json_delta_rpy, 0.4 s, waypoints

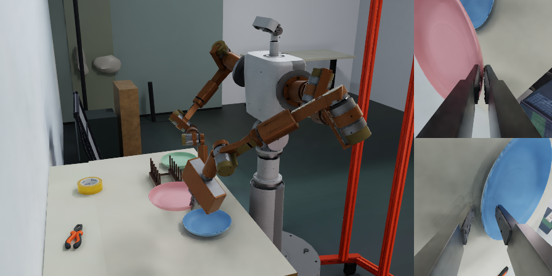R 323 150 39, 12 49 -86, 24 83 50, 26. L 479 461 231, 15 -47 -87, -26 83 -49, 3. Camera 854 1612 906, -32 -88 -34, -94 35 0

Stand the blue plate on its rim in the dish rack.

{"right": {"position": {"x": 3.3, "y": 2.7, "z": -10.9}, "rotation": {"roll": -0.2, "pitch": -0.1, "yaw": -0.2}}, "left": {"position": {"x": 1.6, "y": -1.6, "z": 1.3}, "rotation": {"roll": 0.1, "pitch": 0.3, "yaw": -0.1}, "grip": 0.00}}
